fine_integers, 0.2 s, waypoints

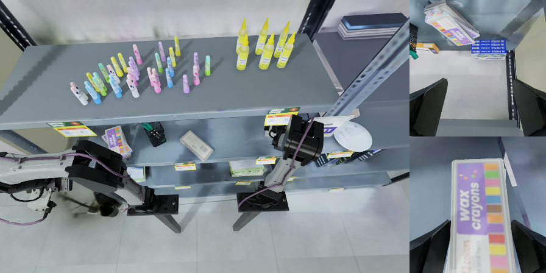R 386 -363 45, 91 -14 -39, -16 -99 -1, 80. L 102 515 228, 46 1 -89, -2 100 0, 87. Camera -199 15 880, 52 -1 -85, -3 -100 -1
38576,-36344,4508,25435,-2097,16878,8036,10232,51455,22753,-244,26629,45,8700

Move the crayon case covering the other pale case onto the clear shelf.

38200,-35320,8252,25476,-1957,16943,6552,10238,51449,22762,-244,26624,41,8700
